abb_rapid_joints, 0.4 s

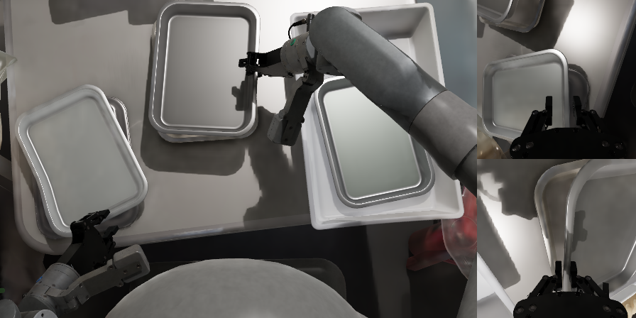R joints 59 24 -82 -62 -45 -39 35, 507 -38 83, 15 44 -88, 8 89 46, 10. L joints 57 31 -2 -127 37 9 -22, 242 217 83, 65 -29 -70, -75 -35 -56, 26. Camera 118 -2 1200, 20 0 -98, -2 -100 0
T_ROB_R: MoveAbsJ [59.3,23.7,-82.2,-61.8,-44.7,-38.8,35.5], vmax, fine, tool0;
T_ROB_R: g_MoveTo 9.6;
T_ROB_L: MoveAbsJ [57.4,31.3,-2.3,-126.9,37.3,9.0,-22.1], vmax, fine, tool0;
T_ROB_L: g_MoveTo 25.7;

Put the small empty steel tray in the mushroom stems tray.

T_ROB_R: MoveAbsJ [61.9,16.2,-85.3,-48.3,-53.6,-47.3,23.9], vmax, fine, tool0;
T_ROB_R: g_MoveTo 0.0;
T_ROB_L: g_MoveTo 25.6;
